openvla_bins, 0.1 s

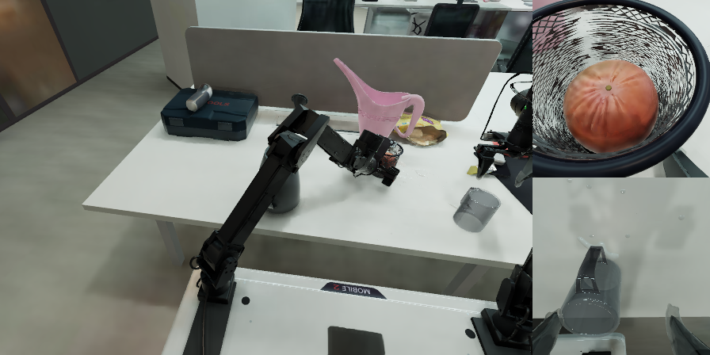R 617 -3 743, -2 82 57, 98 13 -16, 88. L 374 -28 947, 62 10 78, 65 49 -58, 87. Camera 622, 0 -76 -65

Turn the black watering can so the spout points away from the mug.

128 128 128 128 128 128 254 118 126 117 126 126 127 255
